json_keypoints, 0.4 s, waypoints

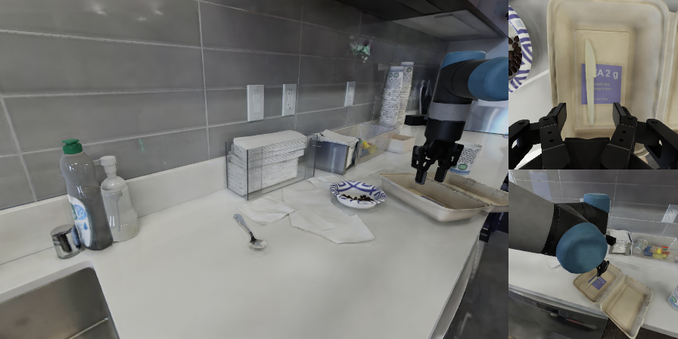R 404 -257 90, 0 0 -100, -41 -91 0, 55. Camera 228 491 341, 73 -59 -35, -63 -78 0
{"arm": {"points": [404.5, -257.5, 210.4, 420.0, -222.8, 90.5, 388.9, -291.5, 90.3]}}

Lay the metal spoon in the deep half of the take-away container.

{"arm": {"points": [511.7, -147.1, 209.7, 526.2, -112.0, 89.8, 498.6, -182.4, 89.7]}}
